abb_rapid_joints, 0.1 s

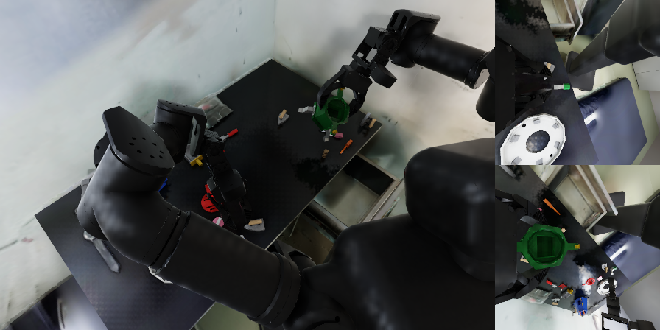R joints 75 -157 -65 -49 -38 -61 76, 496 -54 161, -21 45 -87, 23 88 40, 84. L joints 37 132 11 -101 19 -63 -57, 247 282 78, -48 -17 -86, -21 97 -8, 29. Camera -29 326 767, 54 -12 -83, -21 -98 1
T_ROB_R: MoveAbsJ [75.0,-157.4,-65.2,-48.5,-38.5,-60.9,76.3], vmax, fine, tool0;
T_ROB_R: g_MoveTo 83.9;
T_ROB_L: MoveAbsJ [36.7,132.1,11.0,-101.5,19.1,-63.5,-57.0], vmax, fine, tool0;
T_ROB_L: g_MoveTo 28.8;

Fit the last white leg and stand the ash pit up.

T_ROB_R: g_MoveTo 42.5;
T_ROB_L: MoveAbsJ [37.4,132.9,9.7,-101.8,20.0,-62.4,-57.6], vmax, fine, tool0;
T_ROB_L: g_MoveTo 29.5;
